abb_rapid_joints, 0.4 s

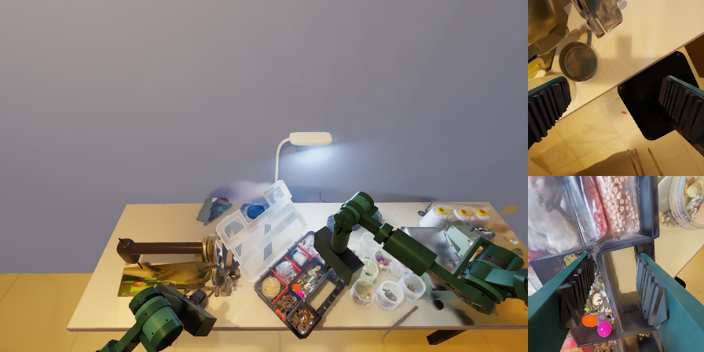R joints -63 81 57 -73 19 95 100, 417 -215 96, 0 -9 -100, -84 -54 4, 36. L joints 87 106 -60 -95 15 91 -13, 287 189 117, 22 -13 -97, -50 -86 0, 80. Torso joints 91. Base. Camera 58 -1 899, 71 1 -71, 1 -100 -1
T_ROB_R: MoveAbsJ [-63.1,80.5,57.3,-73.4,18.5,94.8,99.8], vmax, fine, tool0;
T_ROB_R: g_MoveTo 35.9;
T_ROB_L: MoveAbsJ [87.0,106.1,-60.0,-95.0,15.3,90.6,-12.9], vmax, fine, tool0;
T_ROB_L: g_MoveTo 80.0;
Set_torso [91.0];
Set_base [0.0,0.0,0.0];

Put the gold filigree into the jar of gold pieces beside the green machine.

T_ROB_R: MoveAbsJ [-51.6,87.7,43.3,-58.3,17.7,91.2,112.0], vmax, fine, tool0;
T_ROB_R: g_MoveTo 35.7;
Set_base [-0.1,0.0,0.0];
